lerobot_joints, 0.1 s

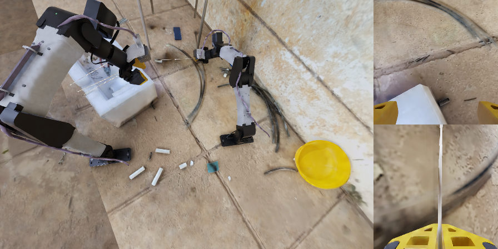R joints 4 155 131 -29 -39 -88, 620 -211 26, 42 66 -62, 82 2 57, 1. L joints -27 97 104 -75 32 52, 291 110 283, 5 -62 -79, -100 -8 0, 61. Camera -82 24 702, 29 -13 -95, -15 -98 9
{"right_j1.pos": 3.6, "right_j2.pos": 155.4, "right_j3.pos": 130.6, "right_j4.pos": -29.2, "right_j5.pos": -39.3, "right_j6.pos": -88.3, "right_grip.pos": 1, "left_j1.pos": -26.7, "left_j2.pos": 97.0, "left_j3.pos": 104.0, "left_j4.pos": -75.0, "left_j5.pos": 32.2, "left_j6.pos": 52.4, "left_grip.pos": 65}

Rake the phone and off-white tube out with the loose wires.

{"right_j1.pos": 3.2, "right_j2.pos": 151.9, "right_j3.pos": 123.8, "right_j4.pos": -31.1, "right_j5.pos": -42.4, "right_j6.pos": -96.7, "right_grip.pos": 0, "left_j1.pos": -26.7, "left_j2.pos": 97.0, "left_j3.pos": 104.0, "left_j4.pos": -75.0, "left_j5.pos": 32.2, "left_j6.pos": 52.4, "left_grip.pos": 65}
